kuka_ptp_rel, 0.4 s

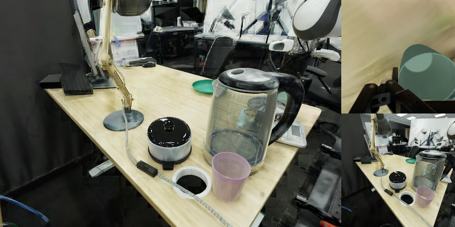R joints -2 -1 -23 -154 0 152 -86, 372 -176 65, 0 0 -100, -87 49 0, 74. Camera 204 530 349, 65 -58 -49, -67 -74 -2

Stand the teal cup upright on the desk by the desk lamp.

PTP_REL {A1 -0.82, A2 -7.20, A3 0.11, A4 0.72, A5 -5.01, A6 -7.43, A7 3.69}
GRIP(34.5)
